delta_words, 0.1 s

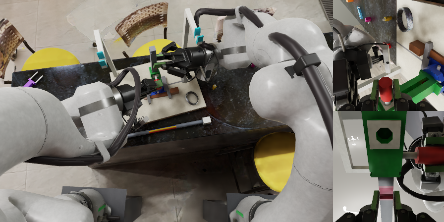R -42 688 409, -92 -28 -27, 28 0 -96, 19. L -44 753 350, 73 48 49, -49 86 -12, 18. Camera 917, -1 95 32, 100 1 0

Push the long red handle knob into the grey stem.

R right 0 close 19 L right 1 tipaway 0 close 18
